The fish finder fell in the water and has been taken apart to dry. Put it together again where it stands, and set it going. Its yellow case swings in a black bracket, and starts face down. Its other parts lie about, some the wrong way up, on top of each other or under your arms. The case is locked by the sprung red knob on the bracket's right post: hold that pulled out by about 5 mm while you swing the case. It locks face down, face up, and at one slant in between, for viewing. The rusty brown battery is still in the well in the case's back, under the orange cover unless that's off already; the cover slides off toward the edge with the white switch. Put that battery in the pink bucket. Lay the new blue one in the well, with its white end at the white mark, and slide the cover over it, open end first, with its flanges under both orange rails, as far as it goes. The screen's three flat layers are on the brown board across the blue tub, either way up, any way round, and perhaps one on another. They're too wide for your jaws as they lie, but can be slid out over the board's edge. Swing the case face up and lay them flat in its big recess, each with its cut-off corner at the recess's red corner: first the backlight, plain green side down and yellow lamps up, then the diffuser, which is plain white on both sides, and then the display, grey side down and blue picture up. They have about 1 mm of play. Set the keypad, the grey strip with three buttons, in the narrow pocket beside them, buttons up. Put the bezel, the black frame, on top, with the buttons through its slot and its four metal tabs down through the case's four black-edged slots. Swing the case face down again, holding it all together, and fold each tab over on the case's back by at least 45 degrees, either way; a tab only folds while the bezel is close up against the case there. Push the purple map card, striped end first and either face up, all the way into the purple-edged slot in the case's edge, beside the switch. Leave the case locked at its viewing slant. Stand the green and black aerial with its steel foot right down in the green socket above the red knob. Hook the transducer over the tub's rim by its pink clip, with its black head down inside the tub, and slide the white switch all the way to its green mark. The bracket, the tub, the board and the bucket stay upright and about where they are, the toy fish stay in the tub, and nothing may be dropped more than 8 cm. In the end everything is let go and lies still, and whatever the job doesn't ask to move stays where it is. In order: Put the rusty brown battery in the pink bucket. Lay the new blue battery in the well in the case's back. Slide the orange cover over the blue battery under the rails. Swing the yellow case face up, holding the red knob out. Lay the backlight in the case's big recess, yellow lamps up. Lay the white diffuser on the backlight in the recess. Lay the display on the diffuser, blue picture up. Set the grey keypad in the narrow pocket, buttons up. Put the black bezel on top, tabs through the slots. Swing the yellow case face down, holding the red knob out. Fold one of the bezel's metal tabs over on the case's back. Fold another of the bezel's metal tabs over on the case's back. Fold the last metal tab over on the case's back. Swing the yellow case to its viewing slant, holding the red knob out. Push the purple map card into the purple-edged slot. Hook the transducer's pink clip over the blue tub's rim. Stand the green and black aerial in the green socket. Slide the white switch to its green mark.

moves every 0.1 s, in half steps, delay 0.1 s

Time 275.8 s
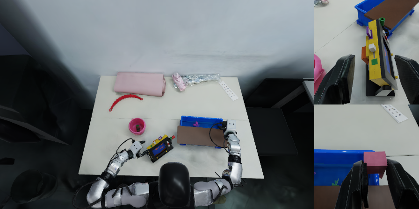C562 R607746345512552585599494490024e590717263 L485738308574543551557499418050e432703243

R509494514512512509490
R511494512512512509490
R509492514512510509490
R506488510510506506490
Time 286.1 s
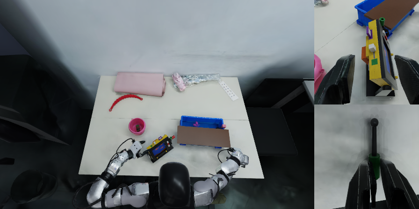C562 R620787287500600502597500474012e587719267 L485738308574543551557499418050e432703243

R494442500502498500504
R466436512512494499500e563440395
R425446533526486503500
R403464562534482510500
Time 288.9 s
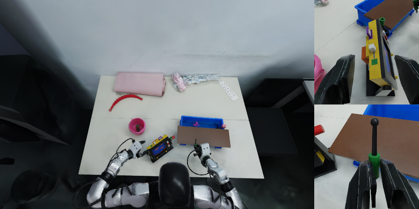C562 R554751312467548582594513530012e589727234 L485738308574543551557499418050e432703243

R437468521532486507500
R443470521528488507500
R441472517528486507500
R433470519530486507500
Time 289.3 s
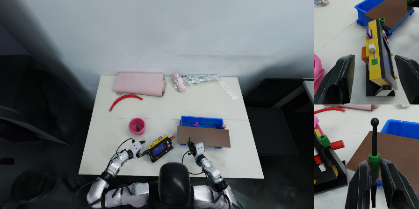C562 R545748315460535585591511539012e585733236 L485738308574543551557499418050e432703244

R439472519528488507500
R437474517528486505500 L524496505500506502500
R437474515528486505500 L544494510498512502500
R435472517528488507500 L552494510496514502500
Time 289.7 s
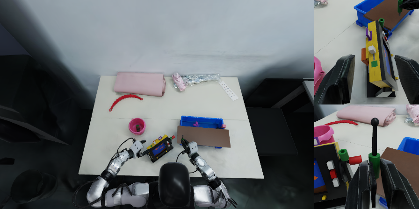C562 R532745319451518585587507549012e581739241 L490736309576544547552502414050e432701248

R458480508518492505500 L530504503492506500500
R466480508516494505500 L518510501492502500500
R470478507516494505500 L518510501492502500500
R468476509516494505500 L520510503492504502500
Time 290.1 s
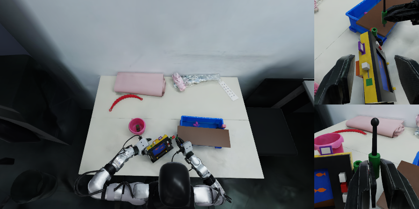C562 R526744321447511584585504553012e578742244 L495734311578543545548503412050e433698254

R474478507514496505500 L514520497488502503500
R478478505512496505500 L510518496490502504500
R482478503512498505500 L508512498494502504500
R486480503510498504500 L508506500
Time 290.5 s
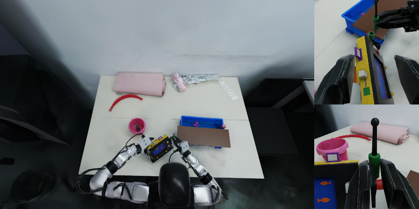C562 R522743322445506583583502555012e575744246 L498736311579546541546499411050e433702257

R486478503510498506500 L508504502498502502500
R486478505510498506500 L508504502
R482476503510496508500 L508502504498504502500
R482476501508494508500 L506504502
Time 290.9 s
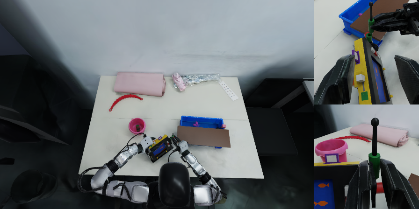C562 R521744323446505584584499554012e574744247 L500736311580546539545499411050e433704258

R484474497508494508500 L502504502
R486474495506494508500 L498504500
R488474495506494508500
R488474493506494508500
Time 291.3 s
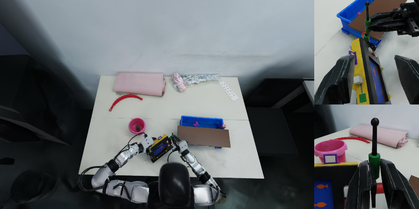C562 R521744323446504584584499554012e574745247 L500736311580547538544498410050e433705259

R488476493506494508500
R488476493506494508500
R490480494504496506500
R494488496
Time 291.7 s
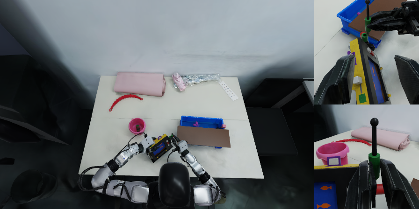C562 R517739321440498580580501560012e573745247 L500736311579547538544498410050e433705259

R512508507498508496500
R514510507498506496500
R510508506498504498500
R506508504
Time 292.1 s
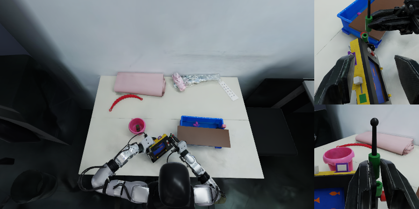C562 R518740322442499582582500558012e573745248 L500736311579547539544498410050e433705259

R504504502
hold
hold
hold
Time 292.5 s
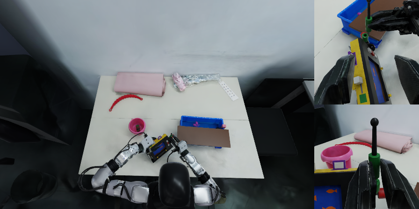C562 R519740322443500582582500557012e573745248 L500736311579547539544499410050e433705259

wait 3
R496504506502496502490
R491508512504492506490
R490510510504492504490
R492508504
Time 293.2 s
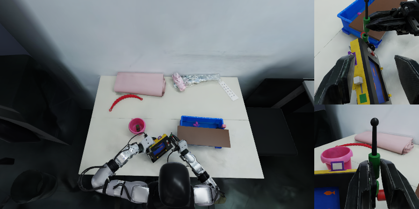C562 R519741324441497581581502559012e572745248 L500736311579547539544499410050e433705259

R496506500
R498504500
R500504502
R502504502
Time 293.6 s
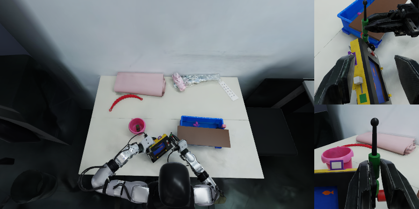C562 R518742324440496580580502560012e572746248 L500736311579547539544499410050e433705259

R500508500
R498510500
R498510500
R498514500
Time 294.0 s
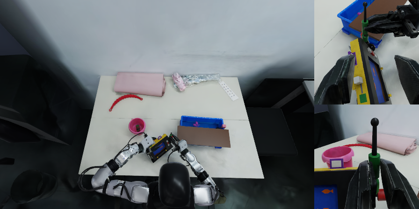C562 R518743324440496580580502560012e571746248 L500736311579547539544499410050e433705259

R498514498
R498516498
R498512498
R498508500
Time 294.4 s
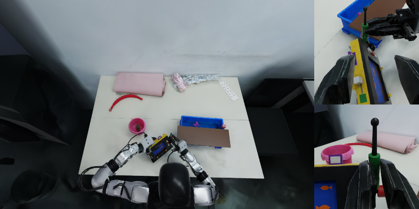C562 R518745324440496580580502560012e571746248 L500736311579547539544499410050e433705259

R498506500
R498506500
R498506500
R498506500
R498506500
R498506500
R498506500
R498506498
R500504498
R500504500
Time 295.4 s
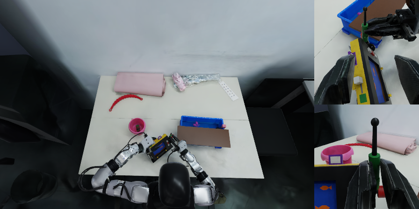C562 R518745324440496580580501560012e571746248 L500736311579547539544499410050e433705260

R500504500
R500504500
R500504498
R500504500
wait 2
R506504492498500500514 L495512516498502506460
R511504485498500500514 L491522528496506510460
R513502481500500500511 L487532533493506512464
R505476488508500506500 L487532517492502510483
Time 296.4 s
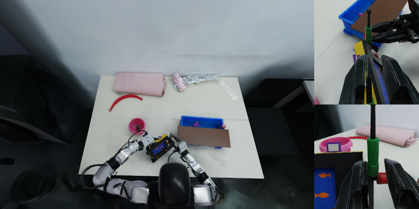C562 R520749322440502580580502560024e572746246 L500737315579550536541500409003e434708262

R508472490510500506500 L489526513492502508500
R511474487508500506500 L493520512494502506500
R515476485510500504500 L495518516496502506500
R511474487510500506500 L495518512496502506500
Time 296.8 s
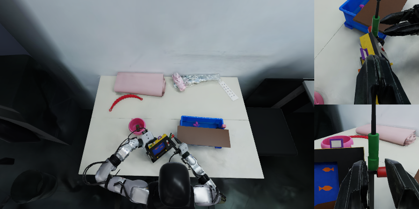C562 R521749319440502580580501560024e573745243 L498741318577554534541499409000e436710266

R510474490510500506500 L496514510496504506500
R508474492508500506500 L496512510496502504500
R508474492508500506500 L496512510498502504500
R508476492508500506500 L496512508
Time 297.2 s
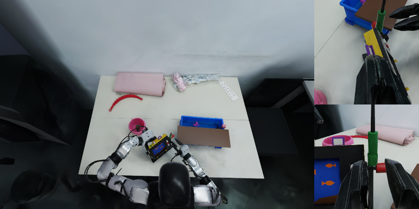C562 R523749318440501580580501560024e574744241 L497742320576557532540499408000e437711267

R508476494508500506500 L498508506498502502500
R506476498508500506500 L500504504
R502476500508500506500 L502500502
R502476500508500506500
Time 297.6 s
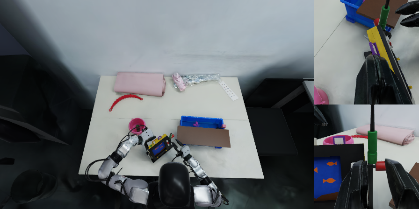C562 R523749317440501580580501560024e575744241 L497743321575558531539499408000e437711268

R502476500508500506500 L504498500
R502478500508500506500 L504498500
R502482500506500504500
R500490500
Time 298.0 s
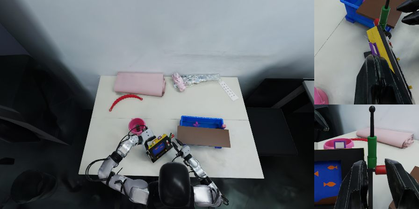C562 R523747317440498580580501560024e575744241 L497743321576558531539499408000e437711268

R500494500
hold
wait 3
L506518492
L511536483
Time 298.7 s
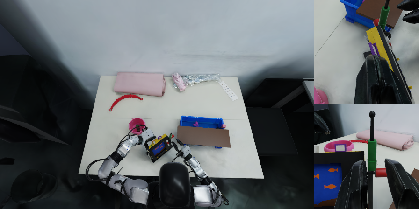C562 R523746317440497580580501560024e575744240 L497744320576558531539498408000e437712268

L509538480
L503528482
L495514486
L489512482
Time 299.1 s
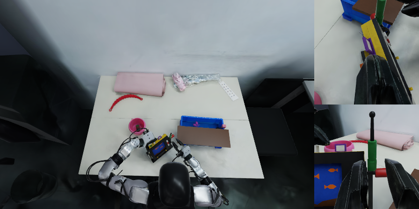C562 R523746317440497580580501560024e575744240 L498748318576556533539501408000e436714266

L485512479496502504500
L483512477494502504500
L483512477494502502500
L483514477494502502500
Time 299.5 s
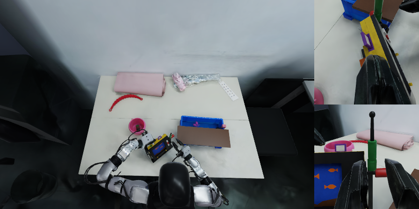C562 R523746317440497580580501560024e575744240 L496748317576556533539502408000e435712264

L487512483494500502500
L491512486492500502500
L492490500492500502500
L489464515492500502500
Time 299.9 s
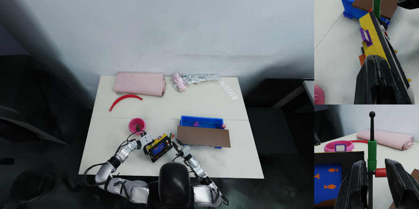C562 R523746317440497580580501560024e575744240 L495748316576557532538502408000e435711263

L491468514494498500500
L492482508
L494500498
L496500500
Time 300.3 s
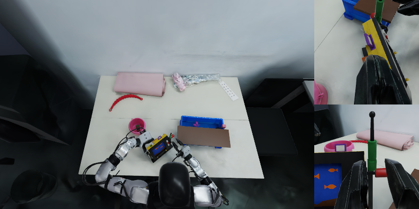C562 R523746317440497580580501560024e575744240 L494744317575558531538500408000e435709264

hold
hold
R513498481498500500526 L480482493500500500540
R526496465500500500526 L467468487500500500540
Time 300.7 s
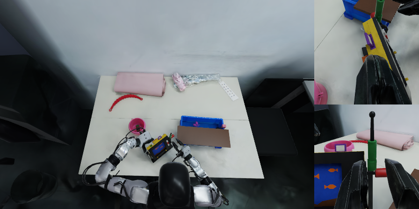C562 R524746316440497580580501560035e576743239 L492744317575558531539499408010e435708263

R530494459500500500515 L463460486500500500540
R517486475 L486466491502502496520
R513488481 L488472493502502496507
R515492481 L488476493
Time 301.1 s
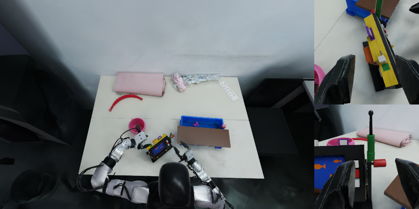C562 R528745310440498580580500560050e578740233 L487738314575559530539498408050e433701259

R517496479 L484476493
R513494481 L488478497
R509494486 L490482498
R509496488 L492484500
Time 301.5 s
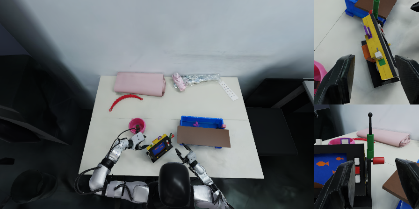C562 R531745307440498580580500560050e579738231 L484736313575559530538498408050e434696257

R508498490 L492486498
R508498490 L490486498
R508498490 L492486498
R508498490 L494486502
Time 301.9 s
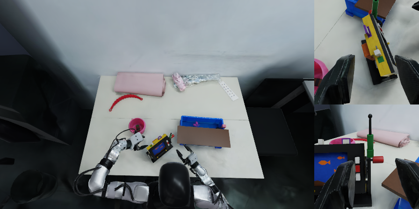C562 R532744306440497580580500560050e580737229 L483734312575559530538499408050e435692256

R506500494 L496490502
R502500496 L498496502
hold
L496502502
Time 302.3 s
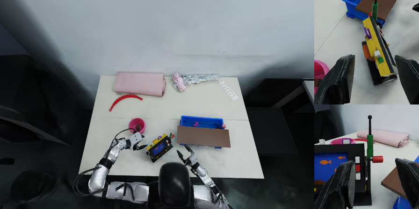C562 R532744305440497580580500560050e580736228 L483732312575558531538499407050e435690255

L496502502
L498502502
hold
hold
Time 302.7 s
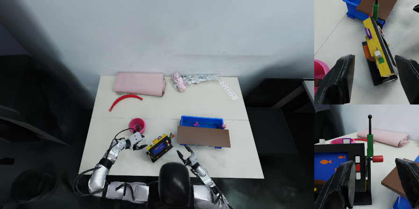C562 R532744305440497580580501560050e580736228 L482733312576558531538499408050e435690255

hold
hold
hold
hold
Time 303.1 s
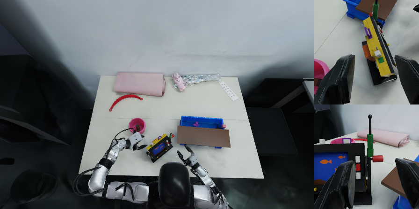C562 R532744305440497580580501560050e580736228 L482733312576558531539499408050e435690255

hold
hold
hold
hold
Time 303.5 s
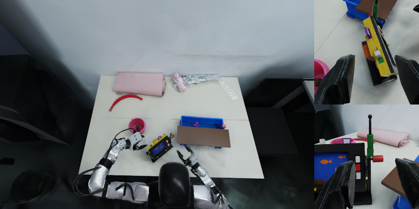C562 R532744305440497580580501560050e580736228 L482733312576558531539499408050e435690255

hold
hold
hold
hold
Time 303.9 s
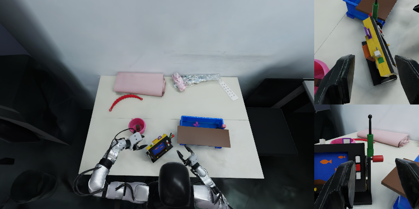C562 R532744305440497580580501560050e580736228 L482733312576558531538499408050e435690255

done
